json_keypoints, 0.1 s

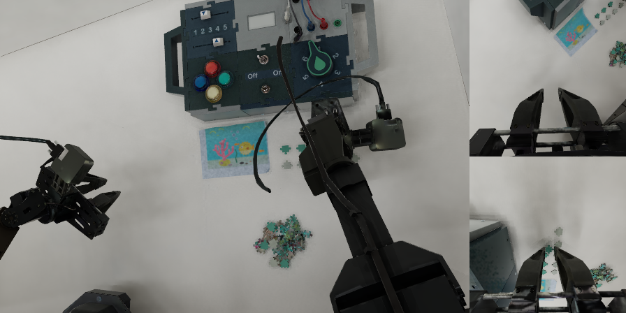R 364 -133 25, -2 1 -100, -99 -14 2, 16. L 282 266 137, 24 -22 -94, -61 -79 3, 30. Camera 292 -200 859, 7 29 -95, 2 -96 -29
{"right": {"points": [366.0, -134.4, 145.4, 381.7, -130.7, 25.2, 346.0, -135.6, 25.8]}, "left": {"points": [253.4, 292.1, 250.2, 267.0, 245.9, 137.5, 297.6, 285.1, 136.2]}}

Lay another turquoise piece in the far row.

{"right": {"points": [373.8, -137.2, 136.1, 387.3, -135.7, 15.9, 357.6, -138.3, 16.2]}, "left": {"points": [253.4, 292.0, 250.3, 266.9, 245.8, 137.6, 297.4, 285.1, 136.1]}}
